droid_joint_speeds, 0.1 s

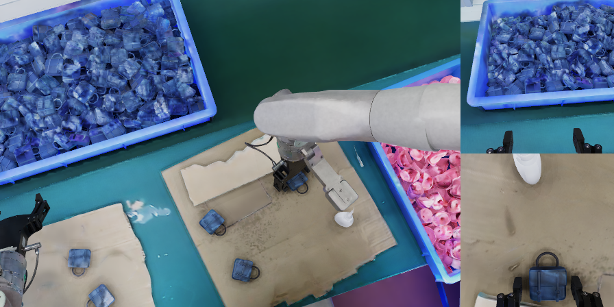R joints 90 26 -127 -81 -29 -52 41, 363 -168 27, -19 -8 -98, -38 93 0, 56. L joints 23 49 -14 -124 -66 46 23, 431 345 158, 78 -3 -62, -3 -100 1, 70. Camera 159 35 1098, 26 -8 -96, -30 -95 0

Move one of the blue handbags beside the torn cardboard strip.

[-0.01, 0.00, 0.00, 0.01, -0.01, -0.01, -0.01, 0.53, 0.00, 0.00, 0.00, 0.00, 0.00, 0.00, 0.00, 0.00]
